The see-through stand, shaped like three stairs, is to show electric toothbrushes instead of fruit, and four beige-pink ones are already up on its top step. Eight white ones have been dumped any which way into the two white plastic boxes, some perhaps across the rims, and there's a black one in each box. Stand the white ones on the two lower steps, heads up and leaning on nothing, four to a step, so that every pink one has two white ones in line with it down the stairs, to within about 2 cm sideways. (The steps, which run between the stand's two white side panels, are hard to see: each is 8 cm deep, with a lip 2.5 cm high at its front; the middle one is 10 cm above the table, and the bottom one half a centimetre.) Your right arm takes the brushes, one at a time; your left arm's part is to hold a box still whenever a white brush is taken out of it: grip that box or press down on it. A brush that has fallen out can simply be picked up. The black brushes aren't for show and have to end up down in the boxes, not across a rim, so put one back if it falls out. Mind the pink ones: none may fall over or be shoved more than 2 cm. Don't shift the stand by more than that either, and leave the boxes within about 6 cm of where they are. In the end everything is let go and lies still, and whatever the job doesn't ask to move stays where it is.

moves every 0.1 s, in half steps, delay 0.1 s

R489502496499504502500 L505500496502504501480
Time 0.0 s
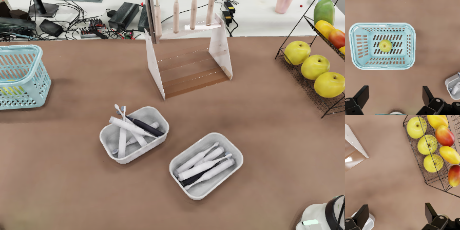C554 R617568414500600495599499486089e612522301 L345565411502600494600498507090e345523301

R477504492501508503500 L509498491502508501480
R449508481499516506500 L521496482506518501460
R423512471499524511500 L533494473510528503469
R426512468499522511500 L532494472510526503479
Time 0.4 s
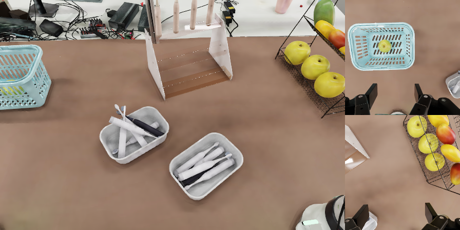C554 R614568414499600494598500482089e612522301 L346565411502600494600498502061e345522300

R421512461500524512500 L534494464511528504479
R419514457500528512500 L533496461511530504489
R409516454502530513500 L535500458513534505490
R427514459501524510500 L525502464510526506500
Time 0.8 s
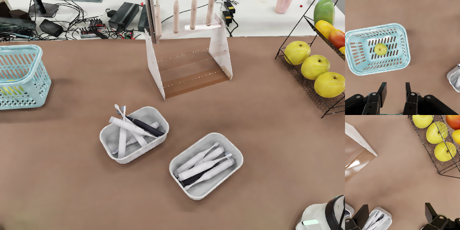C554 R603570410494600493596504471089e611521298 L352564407501600498599498488036e346520293

R426516456501524510493 L526504462510526506500
R423518457500526512493 L529506461512530507500
R413522454500528512495 L532508458513534510500
R430520461500522509500 L527508464511526509500
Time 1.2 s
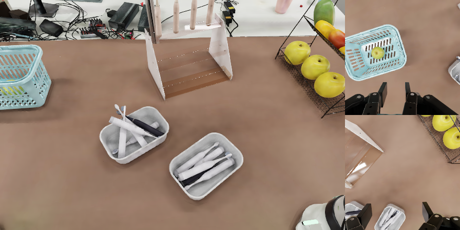C554 R591572406488599494591508460082e610520293 L358564403501600502597500475035e347519285

R429520458500524509474 L526508462511526509500
R425522458499526511474 L528512463513530510500
R415524455498528512474 L531514460513534510500
R431520459500522509484 L525512464510526510500
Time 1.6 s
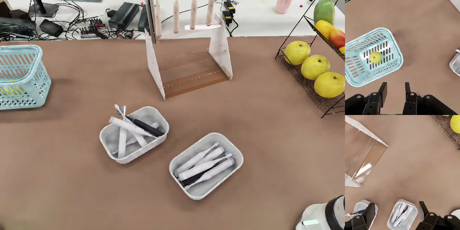C554 R580574402484598494586511450067e609519289 L363565398500600506592503462035e348518278

R429522458500522509469 L526514462510526510500
R427522459499524511476 L529514461512530511500
R418526454498528512478 L534518459514532512500
R435522461499522511488 L524514465512526511500
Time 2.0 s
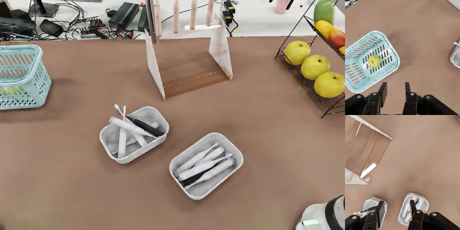C554 R569577398479598494580513441039e609519285 L369567393498599510586507450035e348518271

R433524460497522510500 L526518462512528511500
R429524458497524510500 L528520463512530511500
R419528457496528511500 L534524459512532511500
R435522461497522510500 L526520466510526510500
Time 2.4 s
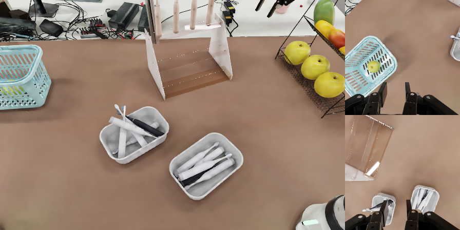C554 R558581393475597494573515433032e608518282 L374570389496599514578512438035e348518264

R433524460497522510500 L527522464512526511500
R431526459497524510500 L528524463511528513500
R423530457496528511500 L534528459513532514500
R439524461497522510500 L526522466512526511500
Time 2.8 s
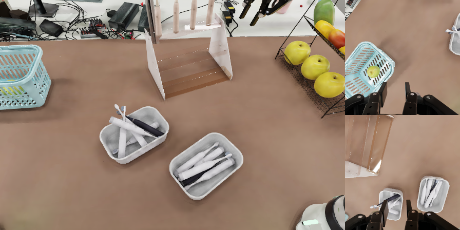C554 R547584389470595494565516426032e608518280 L380573384495598518569517429035e347519258

R437526460495522509500 L527524464512528511500
R435528461494524510500 L527526464511530513500
R425532458493528512500 L533532461513532514500
R440528464495522509500 L526526469511526513500
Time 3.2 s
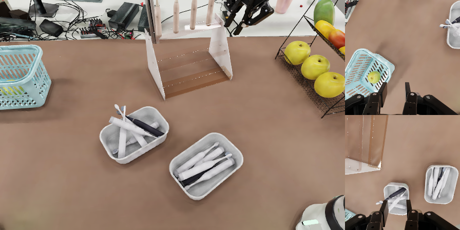C554 R536589385466594494557516419032e607518278 L386577379494597522557522421035e346520252

R441530462495522509500 L527528467511526513500
R436532462494524510500 L528530465511528513500
R427536459491528511500 L534536464512532516500
R444530464492522510500 L526528469511526513500
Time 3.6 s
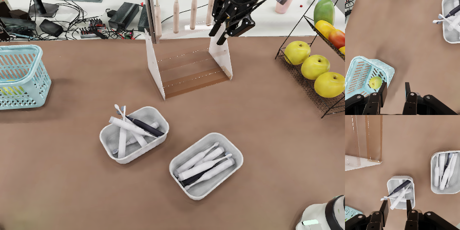C554 R526594381461592494548515414032e606518277 L391582374492596526545527415035e345521248

R442532465492524510500 L526532469511526513500
R438536468492526510500 L529534468513528514500
R428542465491528511500 L533540466512532516500
R443536471492522510500 L525532471510526515500
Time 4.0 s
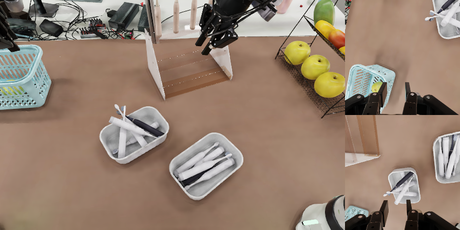C554 R516598377457590495538513409032e605518277 L397588369490595531532532411035e343522245

R440540471490522510500 L525534471510526515500
R439544473489524512500 L528538470510528515500
R430550473487526511500 L535544467512532516500
R445544476489522508500 L526534473510526515500
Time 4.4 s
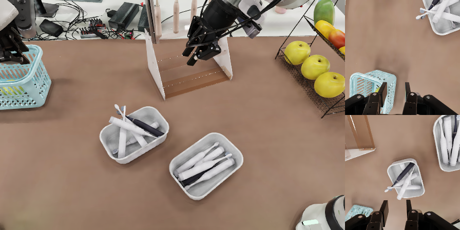C554 R507604372452588496529511405032e604518278 L402594364489593534518536408035e342523242

R443546475488522509500 L526538473510526515500
R440550476487526511500 L526540473510528515500
R433556472486528513500 L533548470511532518500
R448548478488522509500 L525538475510526515500
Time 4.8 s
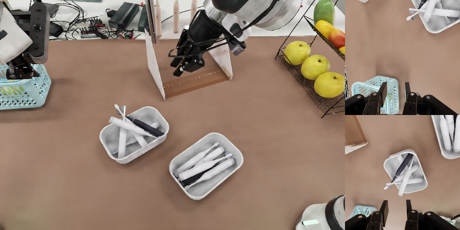C554 R498611369448585496518506402032e601519281 L407601360487591538504539408035e341524241

R449552476485522510500 L528542474510526515500
R447556480484526512500 L530546475509528517500
R442566477483528514500 L533554473510530519500
R455554482486524508500 L528544479507524516500
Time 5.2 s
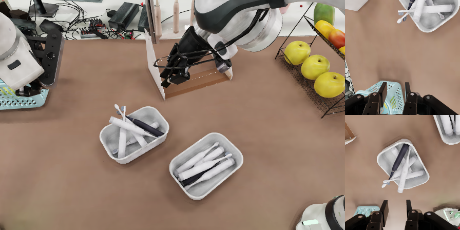C554 R489619366443582496508500400032e599520285 L412608355486589543490542410035e341524241

R460556482486522508500 L531552478507526516500
R460554485486522508500 L536560477508530518500
R460552485485522510500 L540566474507532520500
R468546487489518508500 L543574472506532522500
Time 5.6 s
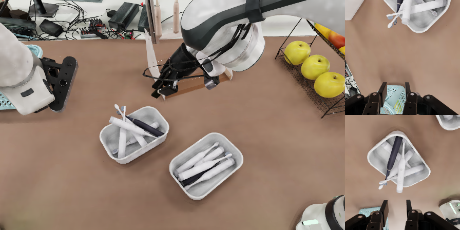C554 R483628363438579496498493400032e595521291 L416616351484587548474543413035e343524242

R476538489492514507500 L543578472506532522500
R482526495494510506500 L542578473507530520500
R488514498498506503500 L541582475506530522500
R491506500 L540586477506530522500
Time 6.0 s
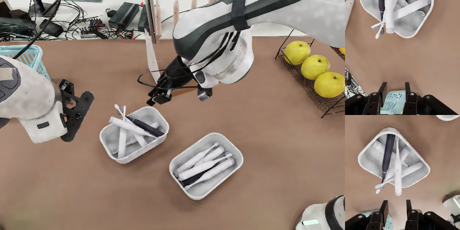C554 R479634361436577496491488401032e592522294 L421627346483583553455541420035e347522246

R493498501 L538586480506528522500
R493496501 L539590483504528521500
R493496501 L538592485504528521500
R493496501 L538588485501526519500
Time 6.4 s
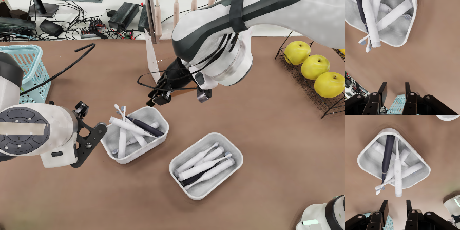C554 R479635361436577496491487401032e592523295 L425640343480579559439537430035e354520253

R493496501 L535566490499518513500
R495496502 L536554493499514511500
R497498501 L533544498500512509500
L531540499501512510500
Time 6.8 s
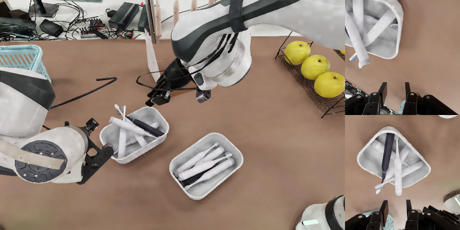C554 R478634361436577497490488401032e592523295 L428650340480577561428532438035e360519264

L527536497501510510500
L524530498501508507500
L523524499502506505500
L521520503502504505500
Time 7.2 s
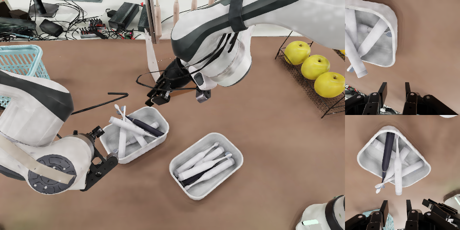C554 R478634361436576497490488401032e592523295 L430656339480575563423528442035e364520275

L519518504503504504500
L520518502503504504500
L518516501503504504500
L518510501
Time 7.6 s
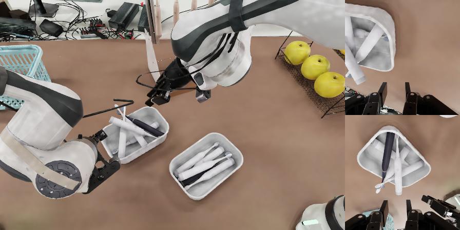C554 R478634361436576497490488401032e592523295 L430659339480575563421526444035e365520282

L517504503
L517498503
L514494503
L513494505
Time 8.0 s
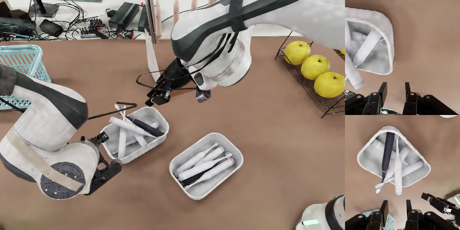C554 R478634361436576497490488401032e592523295 L431661338479575563421524444035e366521286

L513492505
L511494504
L509498500
L504500500
